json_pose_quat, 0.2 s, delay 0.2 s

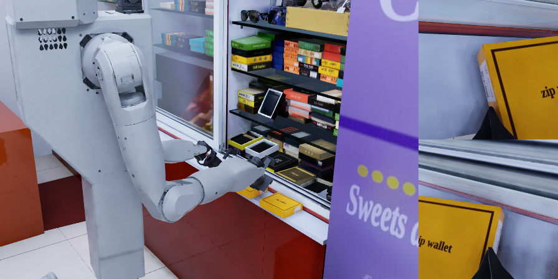R 616 45 43, 50 52 -69, 48 -83 -27, 0. L 567 176 21, 67 -17 -72, 4 -96 27, 0. Base. Camera -338 -1432 883, 41 84 -34, 90 -44 0
{"right": {"position": [0.616, 0.045, 0.043], "rotation": [0.220, -0.901, -0.187, -0.324], "gripper": 0.000}, "left": {"position": [0.567, 0.176, 0.021], "rotation": [0.118, 0.926, 0.068, 0.352], "gripper": 0.000}, "base": [0.000, 0.000, 0.000]}

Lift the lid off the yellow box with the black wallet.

{"right": {"position": [0.606, 0.054, 0.029], "rotation": [0.210, -0.907, -0.187, -0.315]}, "left": {"position": [0.573, 0.170, 0.024], "rotation": [0.117, 0.924, 0.072, 0.357]}}
